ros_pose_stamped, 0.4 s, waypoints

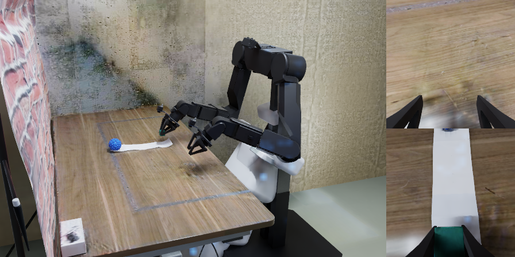R 484 -168 72, 68 -2 -73, -7 -100 -3, 25. L 447 163 102, 72 -18 -67, -24 -97 0, 59. Camera 997 1682 791, -33 -88 -34, -94 35 0
right_pose: {position: {x: 0.4844, y: -0.1676, z: 0.0723}, orientation: {x: -0.930, y: 0.036, z: -0.366, w: 0.001}}
right_gripper: {position: 0.0254}
left_pose: {position: {x: 0.4475, y: 0.1632, z: 0.1023}, orientation: {x: 0.907, y: -0.108, z: 0.404, w: 0.049}}
left_gripper: {position: 0.0595}

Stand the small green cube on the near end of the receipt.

right_pose: {position: {x: 0.4825, y: -0.1750, z: 0.0682}, orientation: {x: -0.931, y: 0.033, z: -0.363, w: -0.010}}
right_gripper: {position: 0.0205}
left_pose: {position: {x: 0.4474, y: 0.1630, z: 0.1023}, orientation: {x: 0.907, y: -0.109, z: 0.404, w: 0.049}}
left_gripper: {position: 0.0606}
